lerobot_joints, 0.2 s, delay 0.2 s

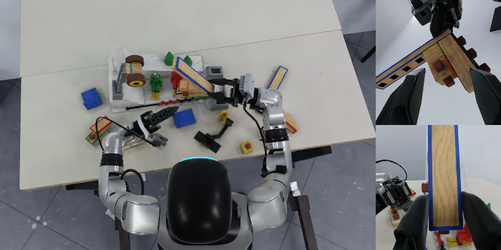R joints -46 -28 -1 18 33 7 73, 338 -42 195, 18 97 15, 98 -19 8, 31. L joints -30 40 -4 16 86 -57 45, 297 64 145, 34 -88 32, 42 -16 -89, 45. Camera -32 36 1013, 31 -1 -95, -4 -100 0
{"right_j1.pos": -46.1, "right_j2.pos": -27.6, "right_j3.pos": -1.3, "right_j4.pos": 17.8, "right_j5.pos": 33.2, "right_j6.pos": 7.5, "right_j7.pos": 73.4, "right_grip.pos": 38, "left_j1.pos": -30.2, "left_j2.pos": 40.0, "left_j3.pos": -3.7, "left_j4.pos": 15.7, "left_j5.pos": 85.8, "left_j6.pos": -56.6, "left_j7.pos": 44.7, "left_grip.pos": 54}

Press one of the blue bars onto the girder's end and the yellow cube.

{"right_j1.pos": -49.5, "right_j2.pos": -32.5, "right_j3.pos": -1.4, "right_j4.pos": 23.4, "right_j5.pos": 24.3, "right_j6.pos": -18.3, "right_j7.pos": 85.9, "right_grip.pos": 22, "left_j1.pos": -25.7, "left_j2.pos": 59.7, "left_j3.pos": -1.1, "left_j4.pos": 14.6, "left_j5.pos": 91.1, "left_j6.pos": -63.2, "left_j7.pos": 57.6, "left_grip.pos": 56}
